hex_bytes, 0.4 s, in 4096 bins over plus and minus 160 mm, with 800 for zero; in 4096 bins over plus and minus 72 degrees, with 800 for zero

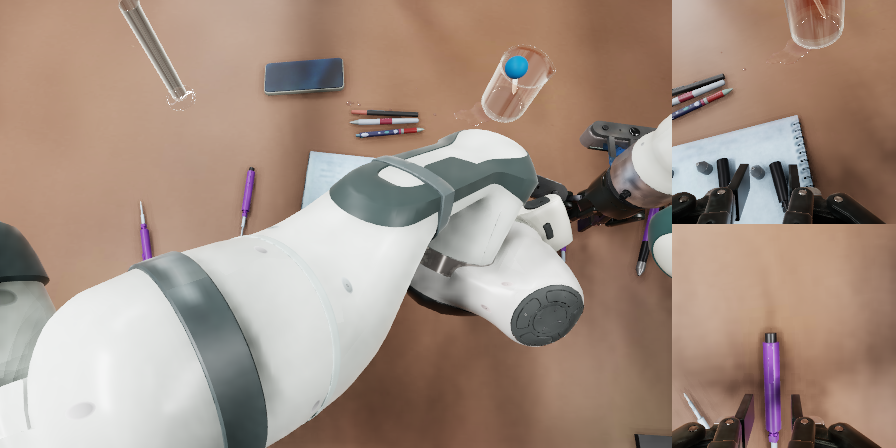R 418 706 253, 0 100 0, 99 0 -16, 30. L 214 655 280, 6 75 66, 94 18 -29, 32. Camera 748, 0 94 33, 100 0 0

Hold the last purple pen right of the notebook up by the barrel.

7E6A536DF8068018929048797E769E77377598BA19
